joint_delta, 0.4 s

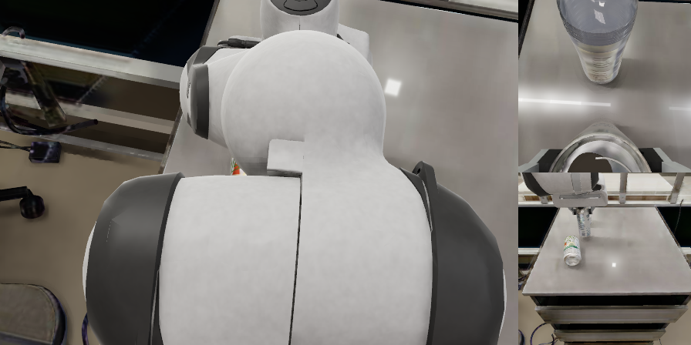R joints 5 34 1 -109 -4 158 52, 676 68 130, 25 1 -97, 3 -100 0, 53. Camera 132 18 907, 45 9 -89, 19 -98 0

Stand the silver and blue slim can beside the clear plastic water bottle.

R518532487529496504529498
